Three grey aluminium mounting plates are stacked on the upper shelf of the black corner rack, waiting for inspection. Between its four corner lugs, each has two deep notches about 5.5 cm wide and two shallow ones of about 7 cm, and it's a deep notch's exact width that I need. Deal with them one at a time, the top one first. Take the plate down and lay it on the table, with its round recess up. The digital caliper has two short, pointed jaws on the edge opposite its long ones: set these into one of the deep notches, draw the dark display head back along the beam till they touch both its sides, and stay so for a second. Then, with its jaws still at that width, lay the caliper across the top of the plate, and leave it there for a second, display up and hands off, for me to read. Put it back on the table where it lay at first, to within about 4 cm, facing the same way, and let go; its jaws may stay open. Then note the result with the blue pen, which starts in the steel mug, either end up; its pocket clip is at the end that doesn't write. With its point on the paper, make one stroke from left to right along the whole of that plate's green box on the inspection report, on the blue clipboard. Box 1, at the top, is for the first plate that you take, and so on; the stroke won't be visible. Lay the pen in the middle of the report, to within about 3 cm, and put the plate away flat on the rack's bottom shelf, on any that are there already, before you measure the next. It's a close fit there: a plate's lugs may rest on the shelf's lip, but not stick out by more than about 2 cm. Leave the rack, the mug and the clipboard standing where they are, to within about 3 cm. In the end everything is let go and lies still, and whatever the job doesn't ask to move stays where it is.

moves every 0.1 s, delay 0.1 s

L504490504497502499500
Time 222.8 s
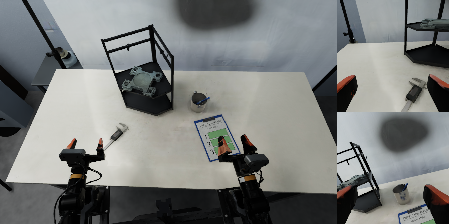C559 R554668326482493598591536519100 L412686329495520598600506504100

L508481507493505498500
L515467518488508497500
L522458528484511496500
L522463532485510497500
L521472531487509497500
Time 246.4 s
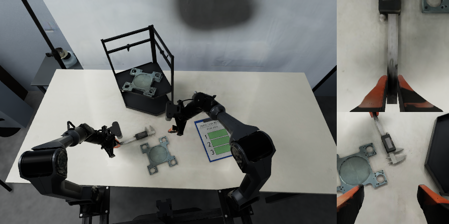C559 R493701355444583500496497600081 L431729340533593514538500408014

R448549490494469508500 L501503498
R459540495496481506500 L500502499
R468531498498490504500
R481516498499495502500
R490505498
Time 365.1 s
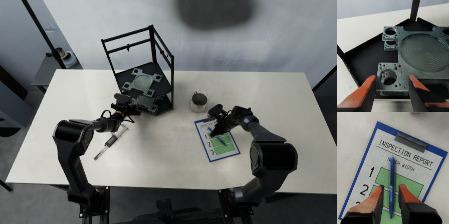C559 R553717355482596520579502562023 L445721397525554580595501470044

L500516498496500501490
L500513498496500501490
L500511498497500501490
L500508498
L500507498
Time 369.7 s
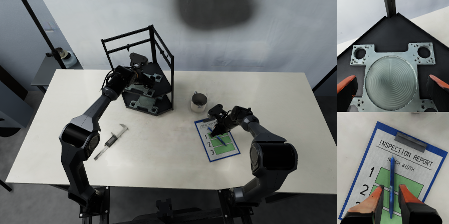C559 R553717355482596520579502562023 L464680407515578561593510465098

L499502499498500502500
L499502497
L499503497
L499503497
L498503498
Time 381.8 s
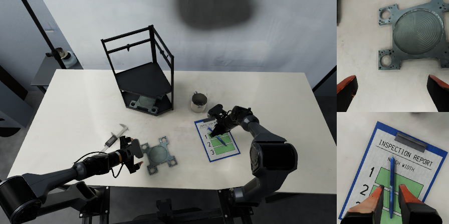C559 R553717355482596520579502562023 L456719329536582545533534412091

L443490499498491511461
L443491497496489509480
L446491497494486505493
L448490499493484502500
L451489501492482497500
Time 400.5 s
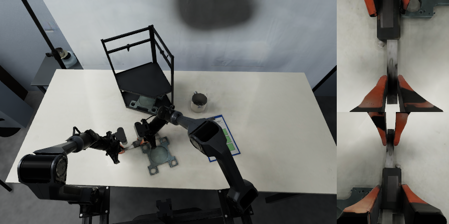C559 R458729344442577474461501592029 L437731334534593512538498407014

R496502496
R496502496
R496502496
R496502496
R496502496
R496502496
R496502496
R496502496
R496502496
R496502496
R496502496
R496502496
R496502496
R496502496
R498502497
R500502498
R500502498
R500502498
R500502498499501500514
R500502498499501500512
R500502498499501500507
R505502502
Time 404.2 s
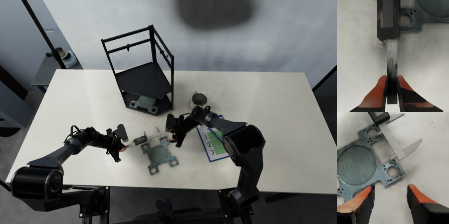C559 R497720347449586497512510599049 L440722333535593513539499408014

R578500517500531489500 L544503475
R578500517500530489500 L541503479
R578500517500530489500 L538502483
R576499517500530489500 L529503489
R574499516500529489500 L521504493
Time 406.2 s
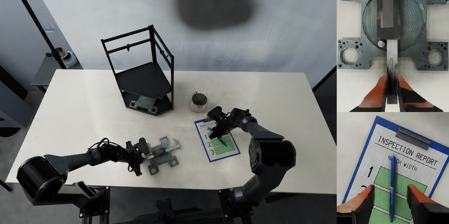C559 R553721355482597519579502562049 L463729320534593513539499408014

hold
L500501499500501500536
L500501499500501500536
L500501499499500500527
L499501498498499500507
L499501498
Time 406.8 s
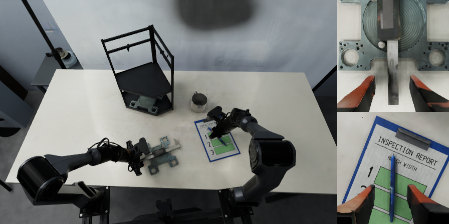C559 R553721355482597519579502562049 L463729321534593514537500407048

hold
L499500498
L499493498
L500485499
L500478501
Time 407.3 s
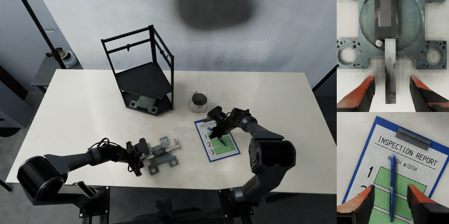C559 R553721355482597519579502562049 L463729319534593511538498407048

L501474503
L500481503
L500489503
L500494503
L501494504
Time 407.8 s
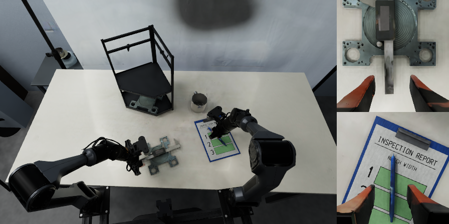C559 R553721355482597519579502562049 L462723319533594511537497407048

L501494504
L501494505
L501496504
L501498502
hold
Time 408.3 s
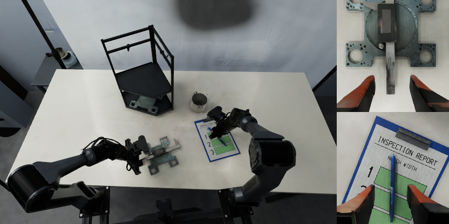C559 R553721355482597519579502562049 L463722320534593512538498407048

hold
hold
hold
L500507501501500500486
L500514503501499501486
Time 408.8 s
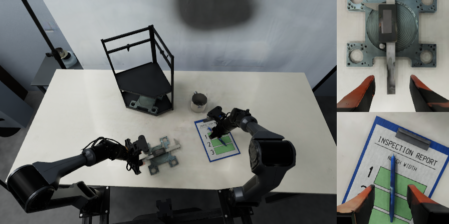C559 R553721355482597519579502562049 L463722320534593512538498407048

L500518503501499501493
L500520500
L500519498
L500518497
L500513497
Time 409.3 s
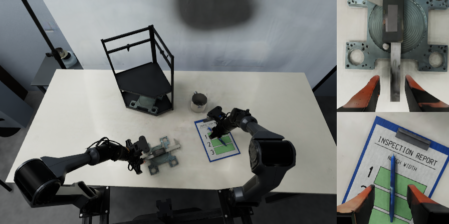C559 R553721355482597519579502562049 L463726322533593514540500408035

L500509497
L500506497
L499505497
L499505496500501501464
L499505496500501501464
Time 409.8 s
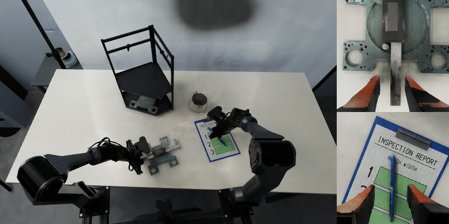C559 R553721355482597519579502562049 L463728322534593514540500408035

L499504497499500500480
L499504498499500501486
L499503498499500501486
L498503498499500501486
L498493498
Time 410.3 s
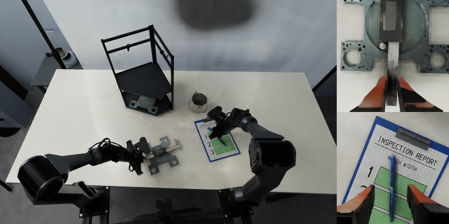C559 R553721355482597519579502562049 L463729322534593515540500408014

L498483498
L494478498
L492473502501498499490
L479478509503493498490
L466483513503488497490
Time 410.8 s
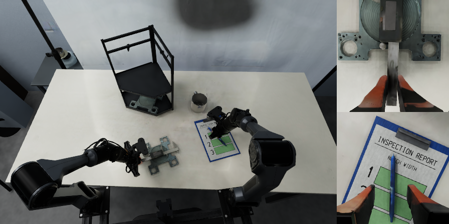C559 R553721355482597519579502562049 L460725319531595511539498408014

L449489514503484498490
L439493511503483498490
L436494510503483498490
L436494510503483499490
L437493511503484499490
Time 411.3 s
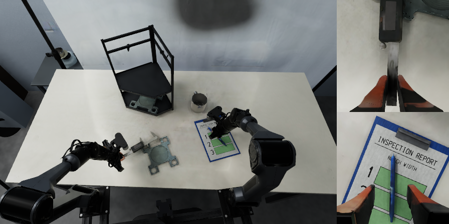C559 R553721355482597519579502562049 L437724323528594519560498420014

L436493511503483499490
L442494510503485499490
L447494511503487499490
L464498510503491499490
L477503508503495499490
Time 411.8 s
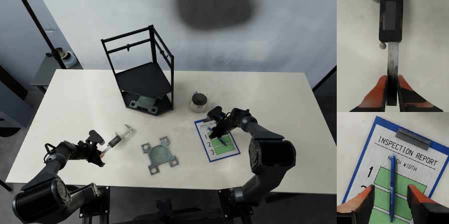C559 R553721355482597519579502562049 L412724327523594526577499436014

L490508507503498500490
L494511507503499500490
L496512506503498501490
L496512505
L497507505
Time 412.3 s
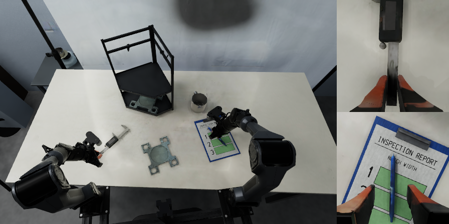C559 R553721355482597519579502562049 L410729327524593526578498437014

L497501506
L497500503
L496500502
L496500502
L496500502
L496500502
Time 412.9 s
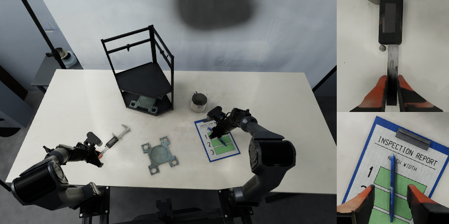C559 R553721355482597519579502562049 L410731328524593528577499437014

L497500502
L497500501
L497500501
R500508501500499500479 L497500501500499500526
R501516502501499500479 L497500501500499500526
R501521501500498500489 L497492501500499501520
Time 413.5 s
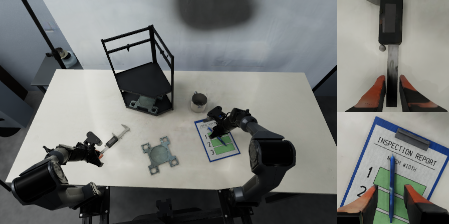C559 R554721355483596520578501562034 L410731328524593528578499437028

R500500500500500500500 L500500500500500500500
R500500500500500500500 L500500500
hold
R500502499
R500502497
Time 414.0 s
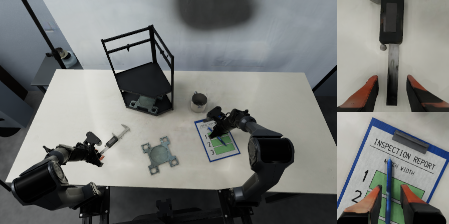C559 R554723357483596522578500562029 L410731328524593528578499438039

R500502497
R498510497497499500500 L501491499
R496518496496499501500 L501483500
R496521497497499501500 L500478501502501503500
R497519499 L501477502503503507500
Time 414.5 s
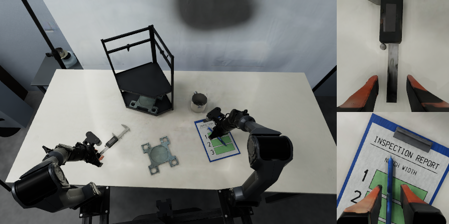C559 R554726356482596520578501563029 L409729328523593528578499438039

R498517498 L503477504509508514500
R498517497 L505476506513513520500
R498512496 L511478513519519525500
R498508496 L515480520522523526500
R499506496 L522482528525524522525
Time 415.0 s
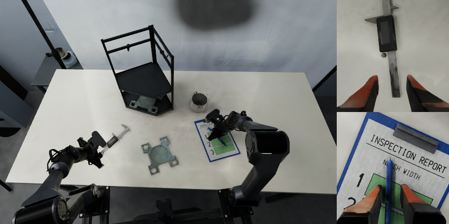C559 R553730357482596520578501563029 L413721329509591540563526427039

R499506495 L527482533527523516525
R499506495498499500471 L533483533526521507512
R499506495498500500471 L538484531524519500500
R499495494497500500486 L534487524518514495500
R498495493497500500493 L531492514510511490500
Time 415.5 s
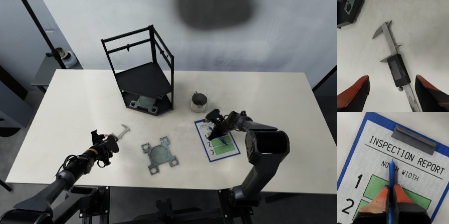C559 R553730358482596521578500563008 L423717339510577564535557426064

R498486494497500500493 L537496508506513485500
R499481495498496498493 L544501502500513477500
R500478496499493495493 L549502498497513470500
R501482492499486489493 L549503493489511465500
R502486488498481484493 L548503489483511462500
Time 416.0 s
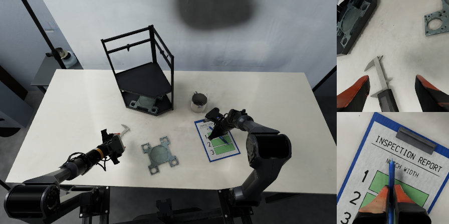C559 R553726356484597519576500565008 L437719341535569563535553423064

R504489485498475478493 L541502489479510464500
R506489483498471474493 L535500491479510467500
R508489483498468472493 L525498493483508474500
R509489483498468471493 L519497495486507480500
R510490482498468471493 L511497498492505488500
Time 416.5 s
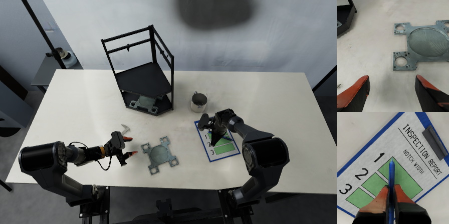C559 R553721351509599514540484590008 L453722336573558536540507408064

R511491481497468470493 L506496500497503494500
R511490481497468470493 L502496501
R511489482498468470493 L501496501
R511488483499468470493 L501496502
R511488483499468470493 L501496502
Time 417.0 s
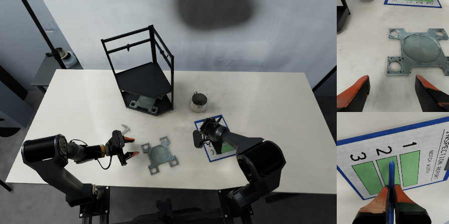C559 R555718343538590521485484597008 L455722335578554531537499407064

R510488485500470472493 L501497501
R510488487500473474493 L501498501
R509489491501479479493
R508491493501484483493
R507492496501491489493
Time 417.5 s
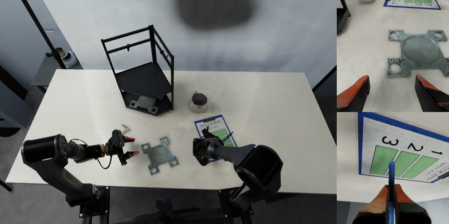C559 R556715338554575538443499582008 L455721336579554531537499407064

R506494499501496493493
R506494500501499496493
R506495500502501497493
R506495500501501497493
R506495500501501497493
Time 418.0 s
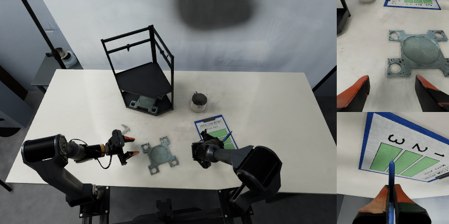C559 R557715337555573541438502579008 L455721336579554531537499407064

R505496500
R503498500
R502499500
hold
hold
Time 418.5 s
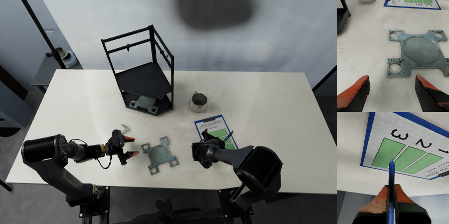C559 R558714337557571541439503579008 L455721336579554531537499407064

hold
R498506499
R496510498
R495513497
R494514498
R494511499
R494511499
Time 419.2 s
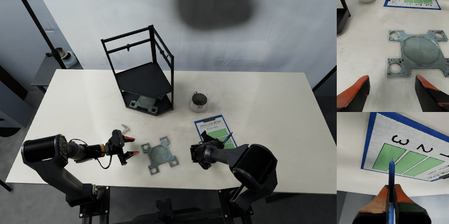C559 R558716336558570541440503580008 L455721336579554531537499407064

R495511499
R496511499
R496511499
R497512499
R497510499
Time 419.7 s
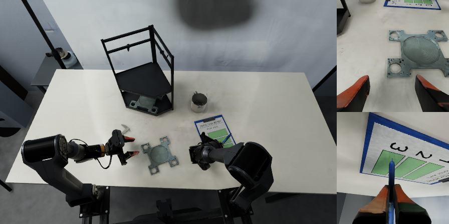C559 R557718336558570542440503580008 L455721336579554531537499407064

R497507499
R497505500
R497505499
R497505499
R497505499
R498504500
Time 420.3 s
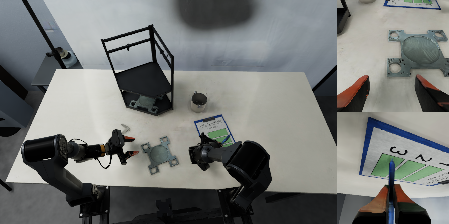C559 R557720336558570542439503580008 L455721336579554531537499407064

R498503500
R498503500
R502503499
R505503499
R510503500
R514503501
R518503502
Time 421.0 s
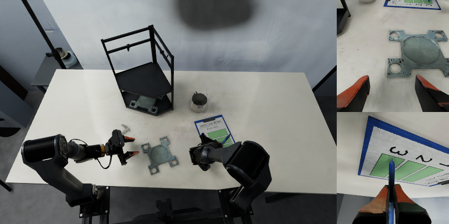C559 R557720337557570543438503578008 L455721336579554531537499407064

R521503503
R523503502
R523503502
R524503501
R524503501
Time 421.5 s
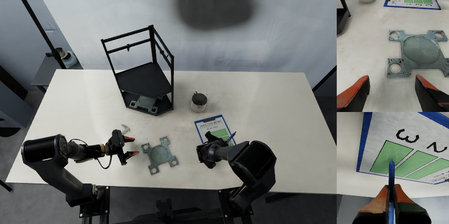C559 R564720339556570544438501578008 L455721336579554531537499407064

R524503501
R524503500
R523503500
R523503500
R523503500
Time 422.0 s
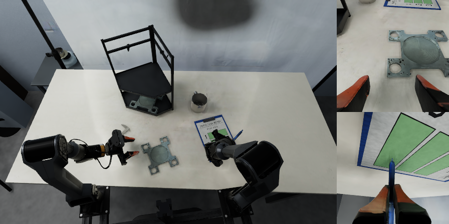C559 R571720341556570544438501578008 L455721336579554531537499407064

R523503500
R523503499
R523503499
R523503499
R522503499
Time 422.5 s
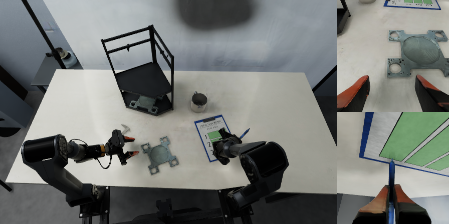C559 R580720343556570544438501578008 L455721336579554531537499407064

R516503497
R510503495
R506503494
R505504494
R505504494
